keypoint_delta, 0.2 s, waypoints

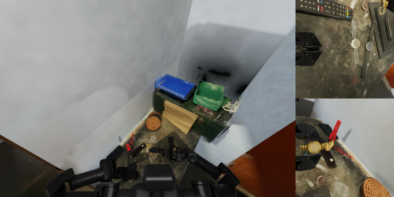R 51 1065 426, -79 52 32, 61 65 45, 34. L -70 1164 254, 48 87 16, 30 0 -95, 11. Camera 1200, 1 71 70, 100 -1 0

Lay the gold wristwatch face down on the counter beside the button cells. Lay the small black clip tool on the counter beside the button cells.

R523501464494422522438388488 L490516474497499496508500476
